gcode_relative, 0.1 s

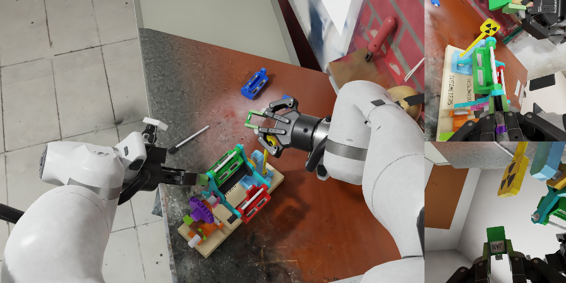R 573 -181 281, 68 64 -36, -73 54 -42, 27. L 485 -36 224, -6 -85 -52, -59 -39 71, 12. Camera 2 62 1208, 50 -13 -86, -25 -97 0

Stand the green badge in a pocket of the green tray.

T1 G91 G1 X-9.7 Y6.0 Z0.3 A3.1 B1.5 C-2.2 S0.2
T2 G91 G1 X0.0 Y0.0 Z0.0 A0.0 B0.0 C0.0 S0.0
